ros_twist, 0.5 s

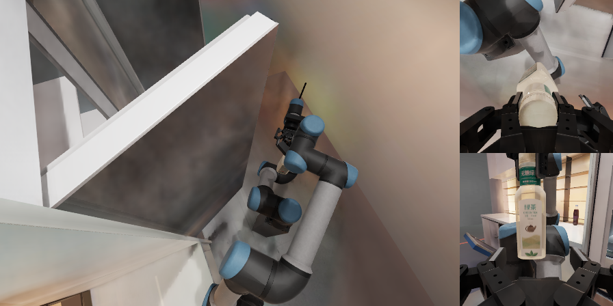R 131 -540 493, -12 99 0, 99 12 -1, 83. L 105 -438 618, 0 0 -100, 86 -50 0, 38. Camera 200 10 1546, 16 -35 -92, -91 -42 0

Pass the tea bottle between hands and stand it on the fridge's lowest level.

right_twist: {linear: {x: 0.000, y: 0.000, z: 0.000}, angular: {x: 0.00, y: 0.00, z: 0.00}}
right_gripper: {position: 0.083}
left_twist: {linear: {x: 0.011, y: -0.029, z: -0.025}, angular: {x: 0.00, y: 0.00, z: 0.03}}
left_gripper: {position: 0.000}
